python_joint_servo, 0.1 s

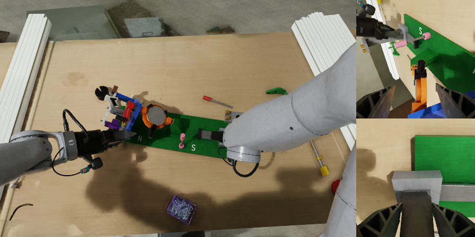R joints -139 81 102 -125 6 19 17, 377 -180 55, 40 -9 -91, 22 98 0, 33. L joints -51 -24 91 -114 42 -17 33, 367 149 150, 32 -84 -43, 12 49 -86, 49. Camera 101 15 757, 46 -2 -89, -5 -100 0
right.servo_j([-2.428, 1.415, 1.780, -2.174, 0.111, 0.337, 0.302])
right.gripper.move(0.033)
left.servo_j([-0.883, -0.426, 1.584, -1.982, 0.735, -0.303, 0.576])
left.gripper.move(0.049)

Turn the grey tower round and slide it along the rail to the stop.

right.servo_j([-2.424, 1.410, 1.771, -2.179, 0.104, 0.338, 0.295])
right.gripper.move(0.000)
left.gripper.move(0.050)
